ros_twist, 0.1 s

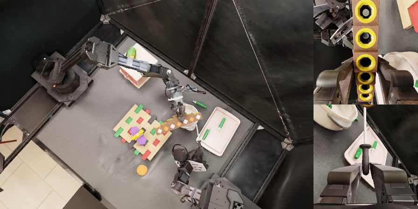R 133 -263 68, 92 6 -39, 34 -62 71, 12. L 179 -115 111, -49 -80 -35, 19 29 -94, 32. Camera -63 -174 1107, 22 18 -96, 61 -79 -1

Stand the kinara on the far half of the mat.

right_twist: {linear: {x: 0.076, y: -0.051, z: -0.021}, angular: {x: 0.65, y: 0.64, z: -1.07}}
right_gripper: {position: 0.000}
left_twist: {linear: {x: -0.003, y: 0.001, z: -0.002}, angular: {x: 0.00, y: 0.00, z: 0.00}}
left_gripper: {position: 0.000}
